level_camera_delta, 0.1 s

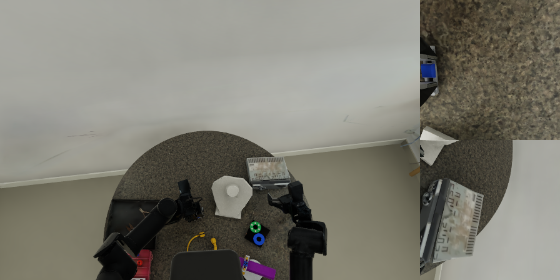R 307 1217 427, -25 58 77, 95 0 31, 107. L -48 1366 350, 16 99 5, 95 -17 26, 26. Camera 1388, 1 88 48, 100 -1 0

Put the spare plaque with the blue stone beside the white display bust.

L497501501500500500504
